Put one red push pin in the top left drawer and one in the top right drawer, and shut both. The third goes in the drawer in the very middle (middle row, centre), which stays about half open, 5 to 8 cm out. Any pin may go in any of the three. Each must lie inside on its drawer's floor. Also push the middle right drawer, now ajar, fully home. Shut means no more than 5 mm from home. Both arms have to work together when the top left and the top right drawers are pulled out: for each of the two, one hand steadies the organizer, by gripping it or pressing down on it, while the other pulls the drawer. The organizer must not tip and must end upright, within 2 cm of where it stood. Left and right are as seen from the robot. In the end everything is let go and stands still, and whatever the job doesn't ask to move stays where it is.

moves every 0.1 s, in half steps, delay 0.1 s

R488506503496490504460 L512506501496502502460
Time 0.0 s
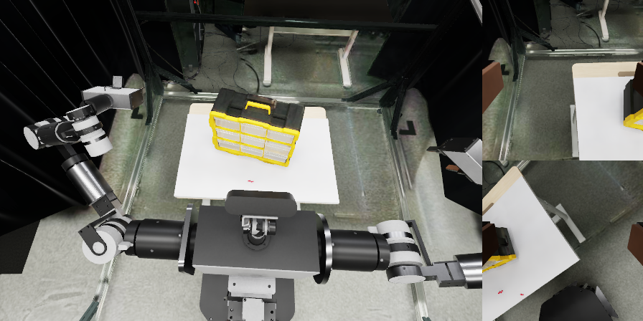C563 R653671346503584554574535443074e712659280 L410667409504560580600502494074e344672365

R474512505492478506460 L522510505492506502460
R447526513485456513479 L549522510486512505467
R421536518479436521492 L571534513478514509479
R403538525481430529500 L591544516473518511492
R387536531484428537500 L605550519471522511500e587496550
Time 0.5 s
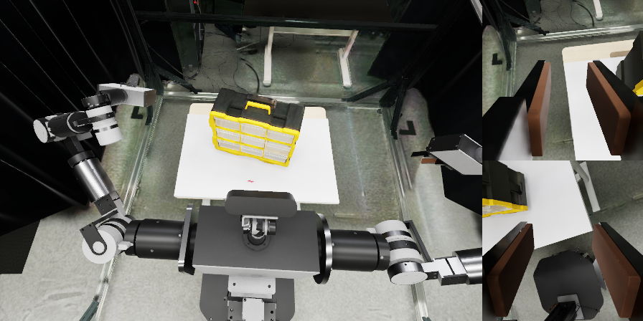C563 R637677350471588538587541473033e714664287 L423673411507571570598506484020e353670371

R386534538488442539500 L607550519469524514500e592500550
R388532543494454538500 L609550519467524514500
R390532545498466534500 L607550519467522512500
R390536547498476532500 L607552517469522514500
R390540545497482530500 L607552517469524514500
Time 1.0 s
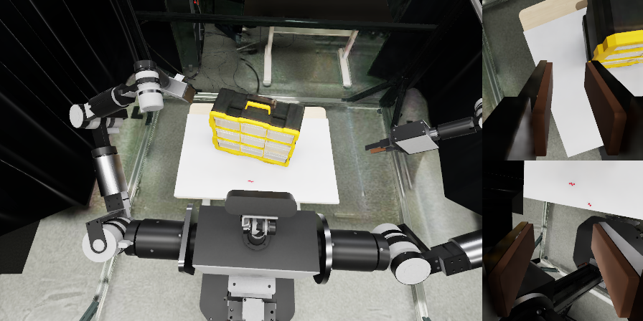C563 R605685362429570511571570510032e714669304 L452687417510590542591509460018e379669382

R392544543497488528500 L607550517467524512500
R392548539497492524500 L609550517469522512500
R392552535497496522500 L609550517469522514500
R391552529499498522500 L605552511473520511500
R389554525499500522500e466548592 L604552505476516509500
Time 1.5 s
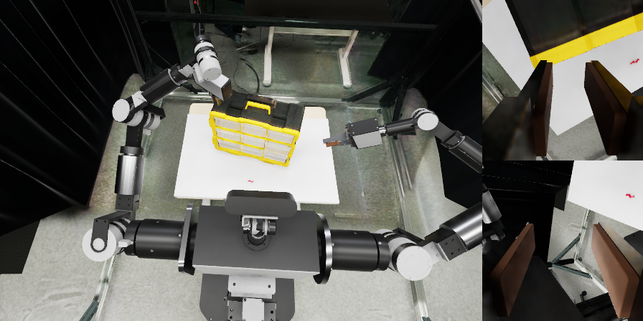C563 R574697374413549505549586515032e708675325 L482700422504599511578504438018e412669385

R387552521499502522500e460556594 L592546498484510507500
R385550518497504522500 L580542490490506504500
R383546514499506524500 L560536489494504502500
R380542512501508524500 L547528488
R378536512503512526500 L530518493
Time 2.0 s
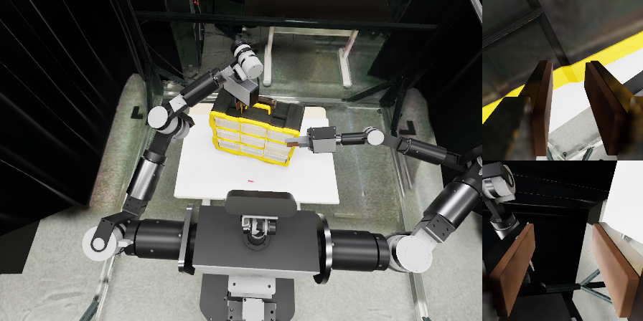C563 R542709381404527511528595514032e693688350 L503712421500600500573500432018e438672381

R378530512503514530500 L518512495e510490492
R379526518506520532500 L510506498e502486494
R377522526508526534500
R384524536512538531500e314520583
R390526549513550529500e287536568
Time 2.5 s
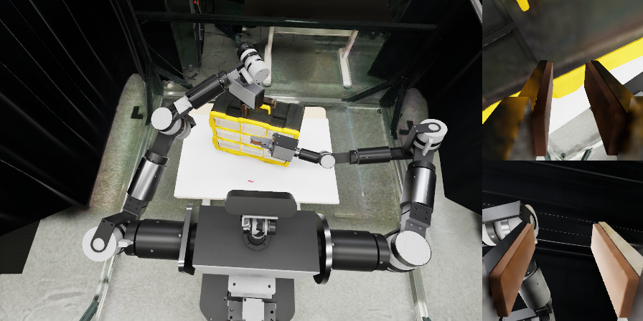C563 R509715390406494535501598518032e661704373 L506714420500600500574500432018e441671379

R408536546517558517500
R432548545514564507500
R454544532510554502500 Le496486496
R471538519506544498500 Le494484496
R483524513504528498500
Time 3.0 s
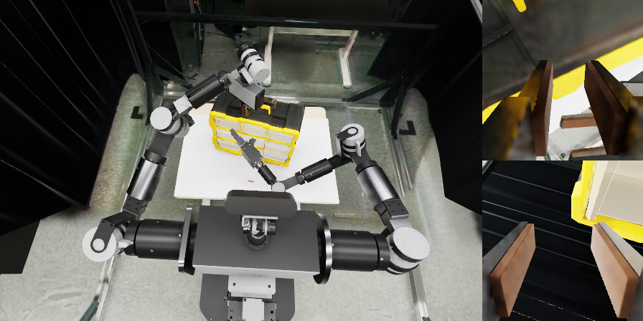C563 R492724405441476577504594532032e613722380 L507714420500600500573500432018e441670379

R488516505502514498500e467554482
R496508504502508498500e489542486
R498504502
hold
hold
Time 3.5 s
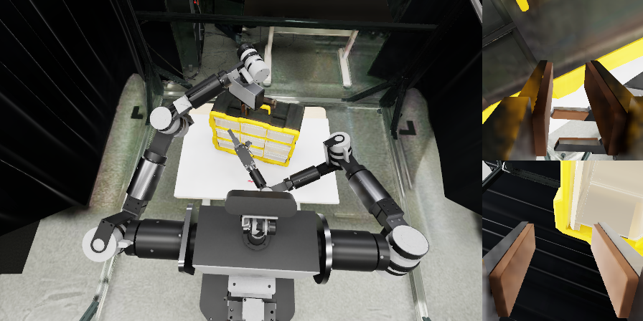C563 R490727406449475583509594533032e604731377 L506714420500600500574500432018e441669378

hold
hold
R503500512 L500506502
R503498526 L502514504
R500494538 L506520506
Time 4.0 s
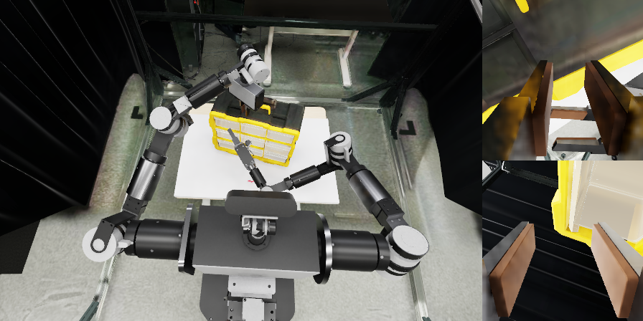C563 R490727408449476583510594533032e604731377 L507715420500600500573500432018e441670379

R496492544498502500500e510512500 L508524506
R495492530e506520496 L504520504
R495496518 L502512504
R496498508 L502506502e502492496
Le500490496
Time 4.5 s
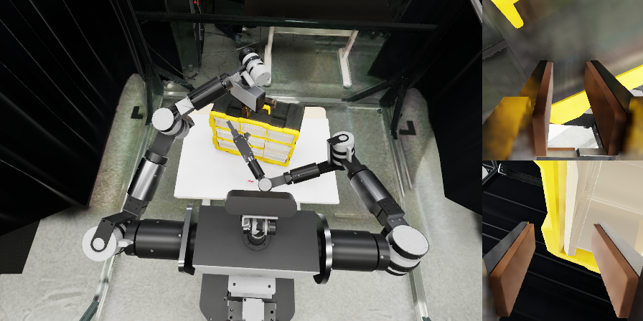C563 R489725416450476583510594533032e606732377 L508719421500600500573500432018e441672379

hold
hold
hold
hold
hold
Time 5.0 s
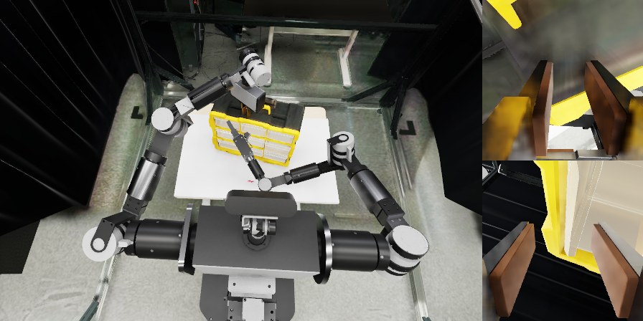C563 R489725416450476583510594533032e606732377 L508719421500600500573500432018e441671379

hold
L500502500
L500504500
L500504500
hold
L500502500
hold
L500502500
hold
R500500500500500500482
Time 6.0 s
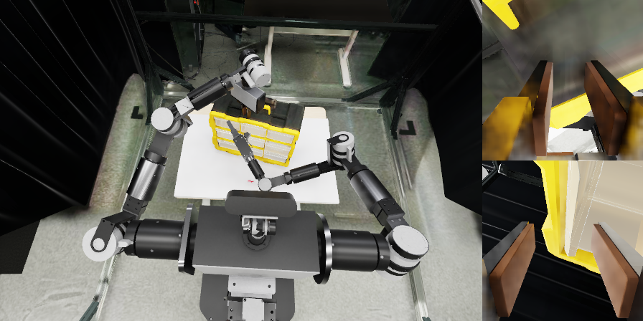C563 R489725416450476583510594533032e606732377 L508720421500600500573500432018e441671379

R500500500500500500482
R500500500500500500493
hold
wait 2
R495498488502500500506
R493498476
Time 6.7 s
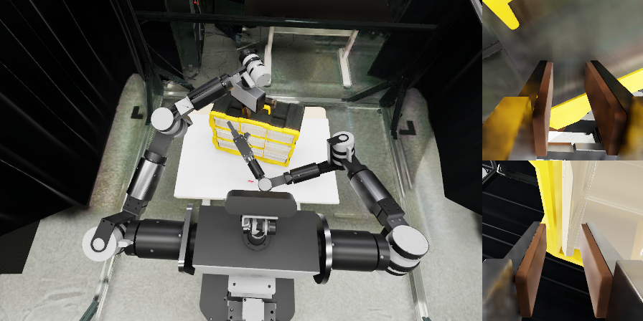C563 R489726416450477583510594532019e606733377 L508720421500600500573500432018e441671379

R488500459
R483500445e473536483
R483500445e473540481
R486500451
R488500467
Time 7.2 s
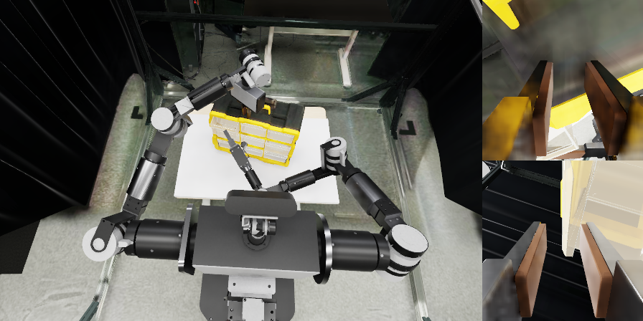C563 R486726404450476583510594533019e600738374 L508720421500600500574500432018e441671379

R493500478
R496500490e498520492 L500500500
Re502518494
hold
hold
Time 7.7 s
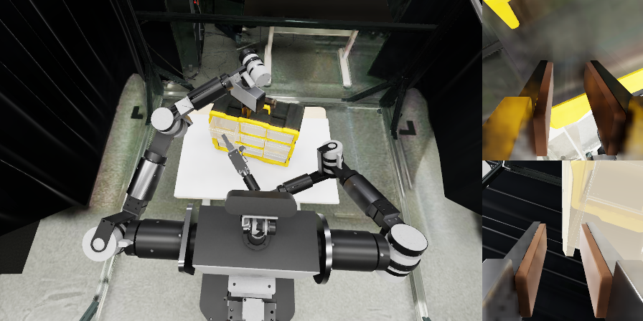C563 R484725400450476583510594533019e598742372 L508720421500600500574500432018e441671379

hold
R500500500500500502514
R500500500500500502512
L500502500
hold
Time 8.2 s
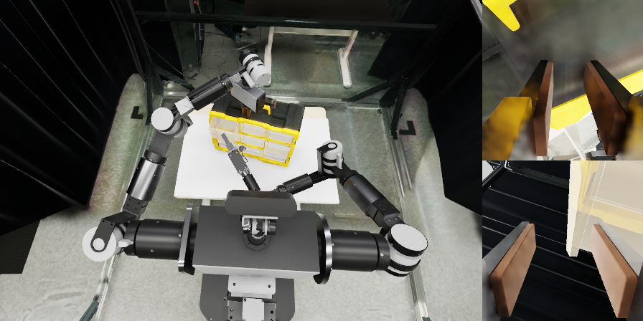C563 R484725400450475583509594533031e598742372 L508720421500600500574500432018e441671379

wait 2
R503502486
R505504474
R517514471498500500500
R529522473496502500500e515544483
R555540473492506502500e533562478
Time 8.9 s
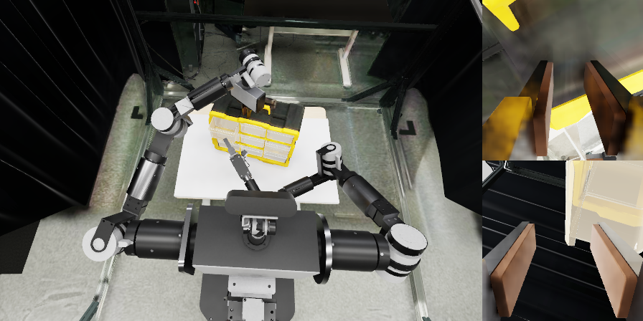C563 R487727394451476584509594532031e599745370 L508720421500600500573500432018e441671379

R579558474488508505500
R581562482488508505500
R582560490486508505500
R575550516482510507500e559546479
R568542541480512509500e555538481
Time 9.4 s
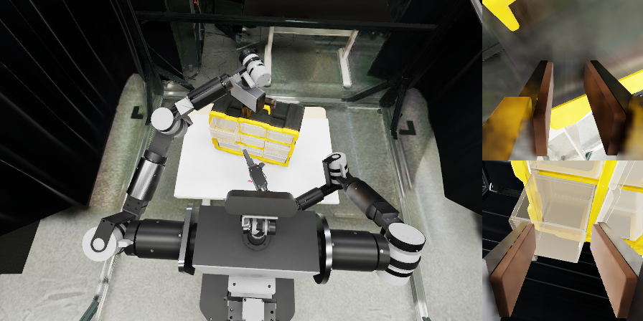C563 R508741391458484590506598520031e610759366 L508720421500600500573500432018e441671379

R554532543484512507500
R540522540486510505500
R527514529490506504500
R517508517496502502500
R506504508
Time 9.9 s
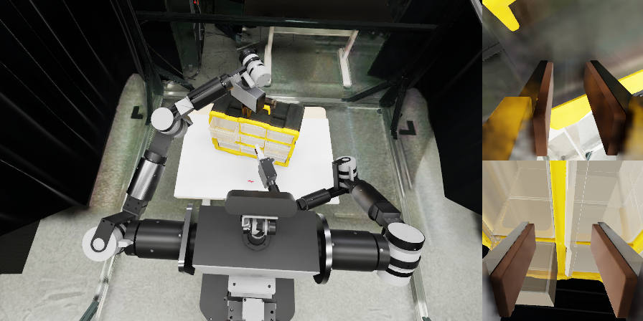C563 R519748400467494594502600508031e620764363 L508720421500600500573500432018e441671379

hold
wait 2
R497498512
R493498522
R489498531
R488498537
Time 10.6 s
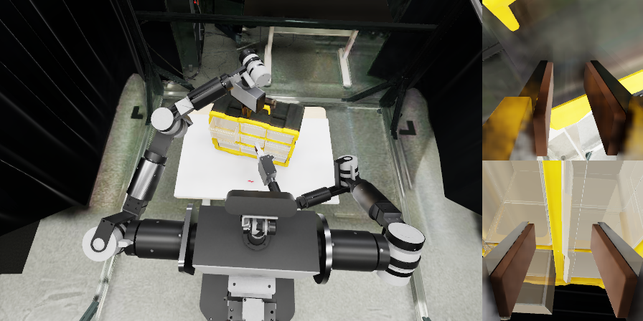C563 R519748404467494594502600507031e621763364 L508720421500600500573500432018e441671379

R491498528
R495498518
R498498508
hold
hold
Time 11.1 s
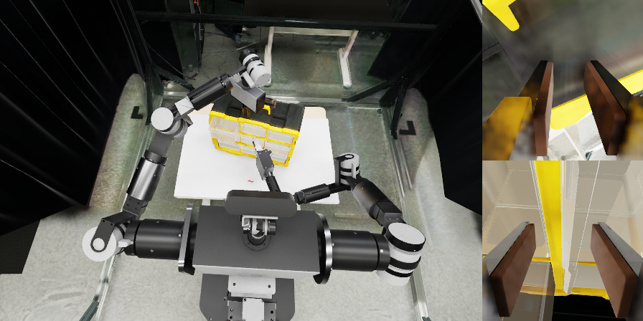C563 R517748409467494594502600507031e620761366 L508720421500600500573500432018e441671379

hold
R500500500498500500483
R500500500498500500483
R500500500500500500494
L500500500
hold
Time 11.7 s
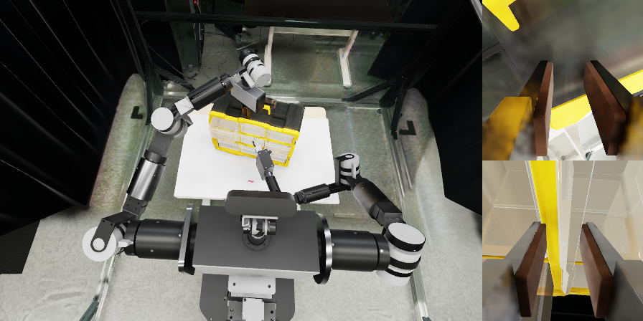C563 R517748409467495594502600506019e620761365 L508720421500600500573500432018e441671379

hold
R497498488500500500506
R493498478
R488500461
R485500447
R484498449
R484498455
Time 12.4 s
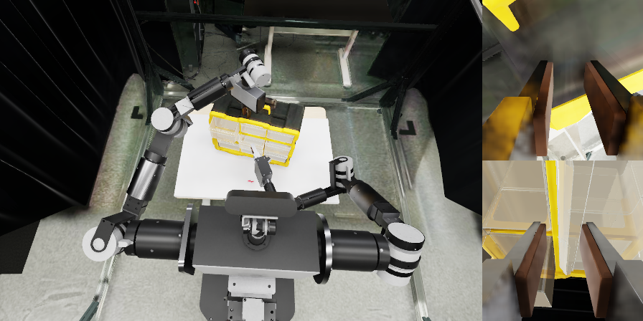C563 R514748400467495594502600506019e615764363 L508720421500600500573500432018e441671379

R488498469
R493500480
R498500490
Re500510492
Re500508494
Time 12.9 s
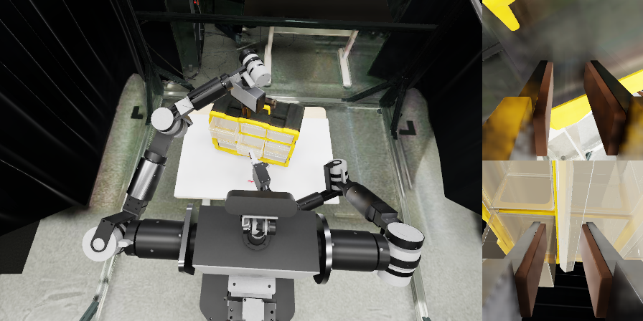C563 R513748394467495594502600506019e611766361 L508720421500600500573500432018e441671379

hold
hold
hold
R500498500500500500514
R500500500500500500512
hold
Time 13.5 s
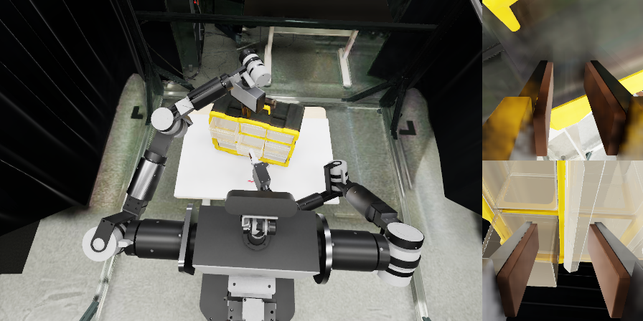C563 R513747394467494594502600507030e611767360 L508720421500600500573500432018e441671379

hold
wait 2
R499500488
R501500476
R511506473500504500500
R523510473500506500500
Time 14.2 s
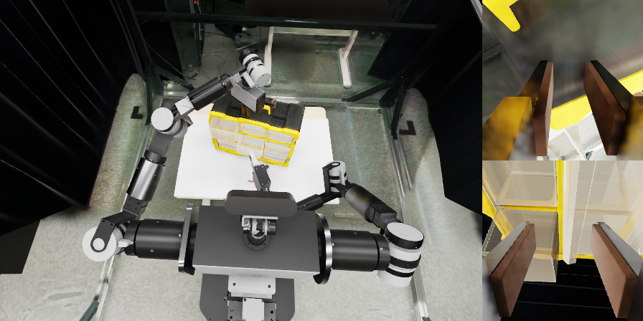C563 R513748391468495594502600506031e610768359 L508720421500600500573500432018e441671379

R545520478498512500500
R567530483498520502500e518544463 L500502500
R574534488498522502500e518546459
R574536496496524500500
R565526521494532502500
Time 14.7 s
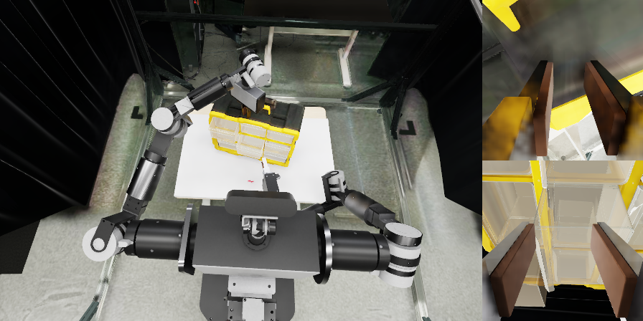C563 R529754386484496599501600505031e612777352 L508720421500600500573500432018e441671379

R554520541494538502500
R543514554496536502500 L500500500
R535510562496532502500
R527504555498520502500
R516500545500510502500e506500500
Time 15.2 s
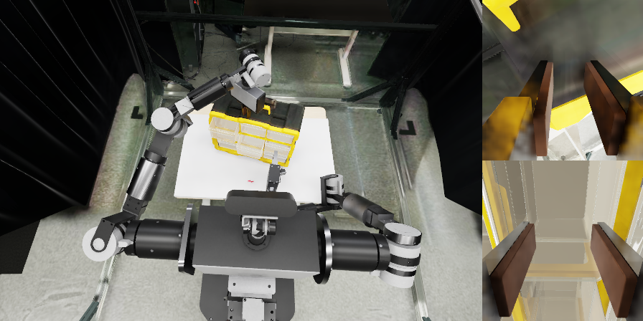C563 R542759399515500599500600500031e608779348 L508720421500600500574500432018e441671379

R512500531e508504498
R507502518
R502500510
R502500502
hold
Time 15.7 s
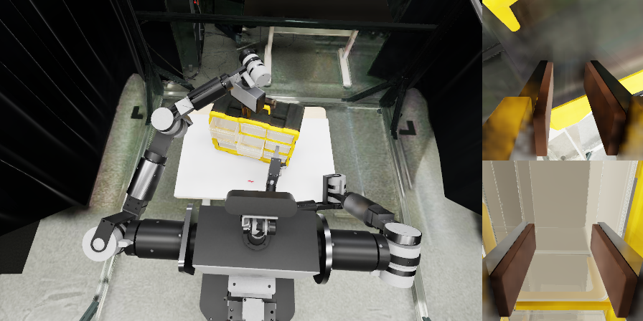C563 R544759405519500598500600500031e609779349 L508720421500600500574500432018e441671379

hold
R499496488
R497494474
R494482460502496498500
R496470450506492496500 L500502500
R500448464516484493500
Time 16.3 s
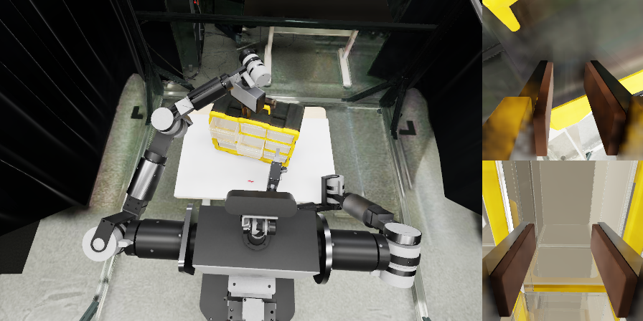C563 R544756398517498599501600502031e610778349 L508720421500600500574500432018e441671379

R505426482521476489500
R510416490525472487500
R510410494527470487500e581450550
R510426496523476489500e570454541 L500500500
R510444496518482491500
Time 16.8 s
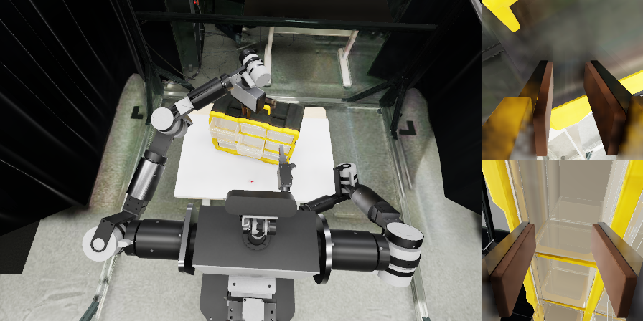C563 R545735394491476597508597524031e623770359 L508720421500600500574500432018e441671379

R506462498512488493500
R506478500508494496500
R504490500
hold
hold
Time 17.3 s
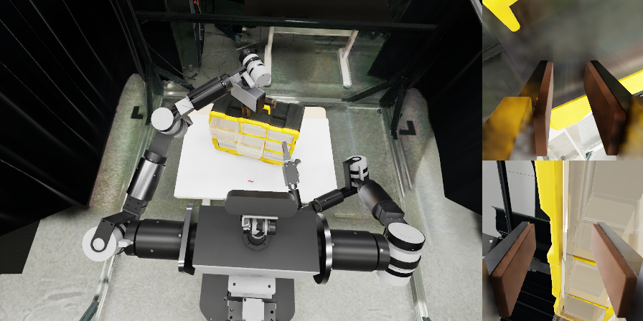C563 R547728393482469593510594533031e632763364 L508720421500600500574500432018e441671379

hold
R496496510
R495492522
R495488530
R494488536
R495490528
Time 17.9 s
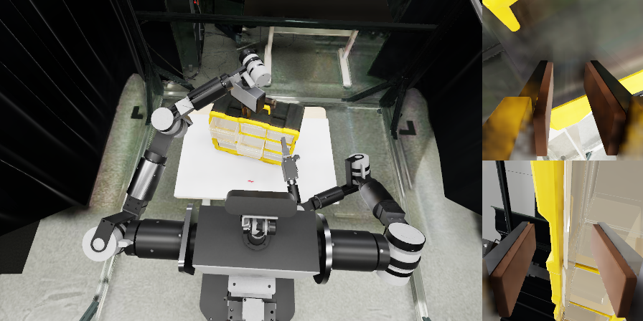C563 R545726398482469593510594533031e632760365 L508720421500600500574500432018e441671379

R499494516
R498498508
hold
hold
hold
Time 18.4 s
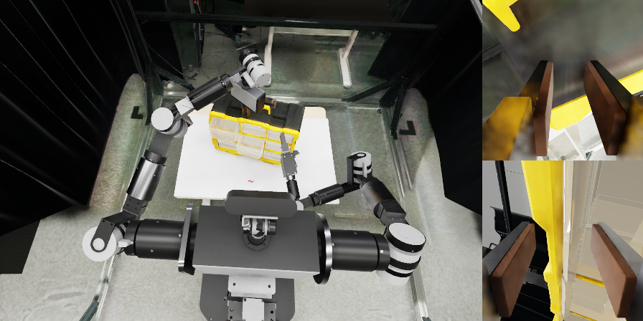C563 R545725402482469593510594533031e633759366 L508720421500600500574500432018e441671379

R500500500500500500483
R500500500500500500483
R500500500500500500494
hold
hold
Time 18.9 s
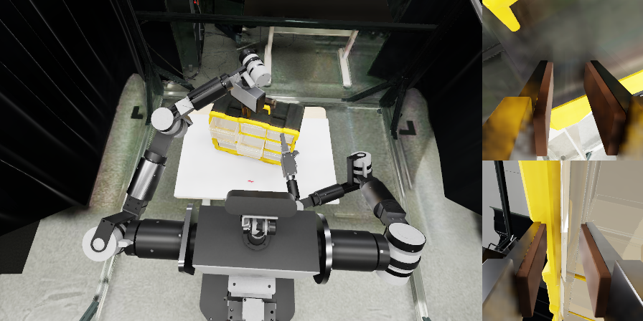C563 R545725402482469594510594533018e632759366 L508720421500600500574500432018e441671379

hold
R497498488502500500506
R495498476
R488500459504500500500
R483500443508500498500
R483500445506500498500
R486500451506500500500
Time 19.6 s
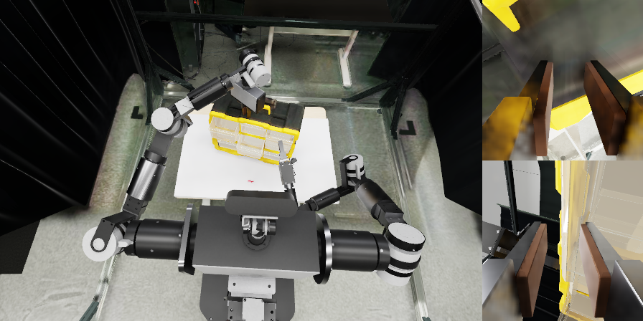C563 R542725392482466592511593536018e627762365 L508720421500600500574500432018e441671379

R490500466
R495498480
R498498490
hold
hold
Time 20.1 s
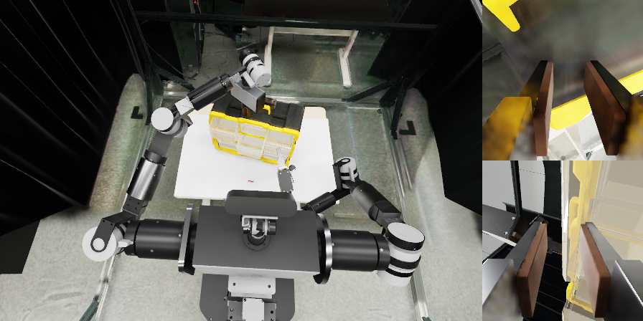C563 R540725385482464592511592538018e622765363 L508720421500600500574500432018e441671379

hold
R500500500502500498514 L498486496
R500500500502500498513 L498474492
R500506490 L497474474502506498500
R499508476 L496478456504510496500
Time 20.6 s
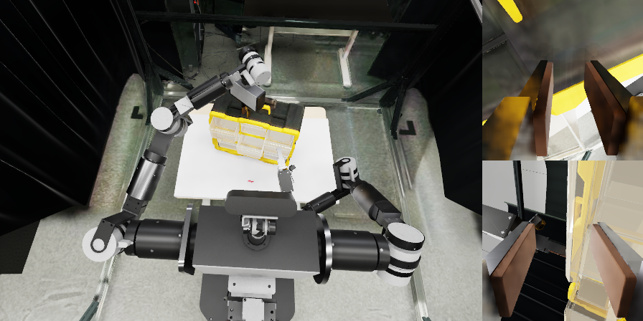C563 R540725384482463591511591539031e623764363 L508717419500600500573500431018e439670379

R486520463504488492500 L491492430508516490500
R476532453507478484500 L489506406511524485500
R467554444511462469500 L483522399511526485500e401502523
R455570434514448459500 L483534397511528485500e413512518
R465582434508442462500 L482560417511526485500
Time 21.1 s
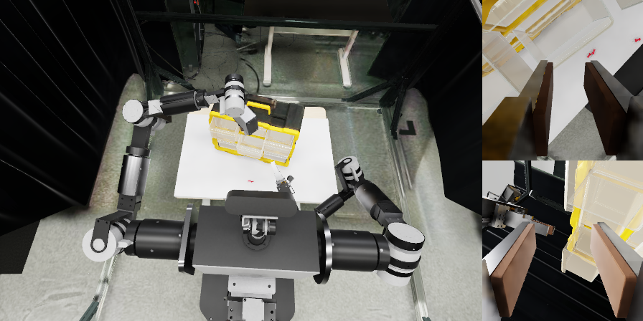C563 R533734371454463581516586549031e631760365 L506718396513599508557499418017e417670385

R471588431500434464500 L483584433509524486500
R485588443488436465500 L482602449507522486500
R498586456478440465500 L482616463505520486500
R511574473466448464500 L487622471504518490500
R519566489456456458500 L491622474504516490500
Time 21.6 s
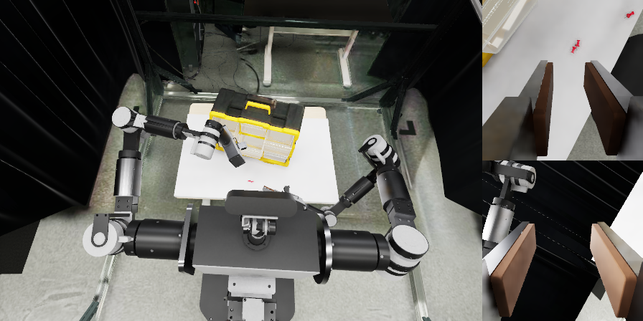C563 R527759354408494538513587547031e651726375 L502745380529595511538500407017e401689391

R530552509454472452500 L501624482504514492500e480620507
R539540524453484448500e527316477 L512624489502510494500e496622500
R546522534459496442500 L520610493500506496500
R552506548469506435500 L520596499
R556492539485506431500 L520574501
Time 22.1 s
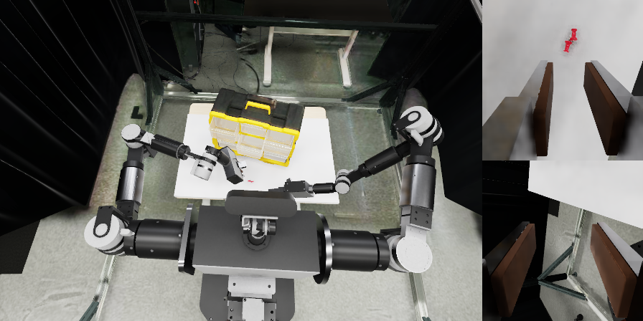C563 R537772356415553509553584510031e654674371 L505777378536593511529500404017e397716392

R558478541502502426500 L518558503e516558491
R557478527519484431500 L510538504e510548492
R551476516527466439500 L506524500
R540484504526452449500 L504512500
R532490498522442459500
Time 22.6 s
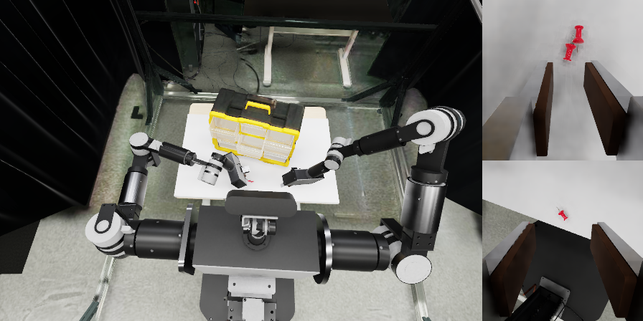C563 R553768362464593509590533529031e628630348 L508788378536593511528500404017e400727390

R528496493514436465500e490502502
R521500489511432469500e503518522
R515504487505432476500 Le502520496
R513508485501432480500 Le502524494
R509510486499440486500
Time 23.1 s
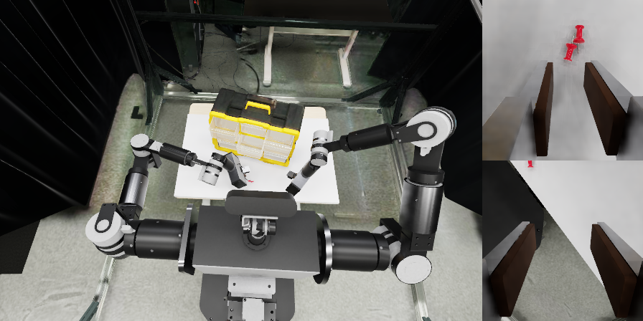C563 R560768359490599505557502582031e624631350 L508789378536593511528500404017e400729390

R509508488497448488500e510534534
R510506492498458490500e507530528
R504506494498468492500
R504504496498480494500 Le502522494
R504502498500488496500 Le502524494
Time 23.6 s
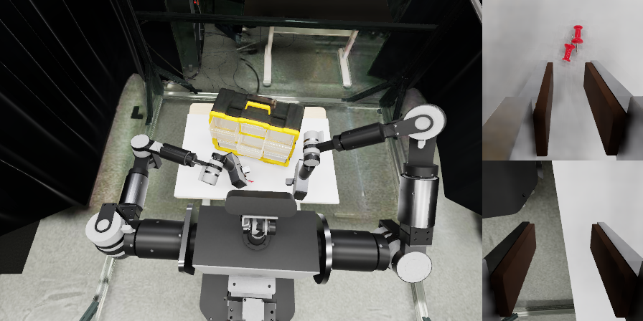C563 R562770356499600500517500599031e624638356 L508789378536593511528500404017e400730390

hold
hold
hold
hold
hold
